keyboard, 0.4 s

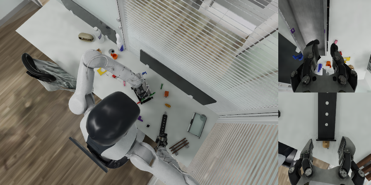R 220 1291 -156, 13 84 53, 98 -1 -22, 73. L -13 1099 286, 2 100 1, -89 2 -46, 29. Camera 1312, 1 98 22, 100 -1 0

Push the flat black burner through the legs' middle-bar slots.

R> f9 w5 x3 L> z2
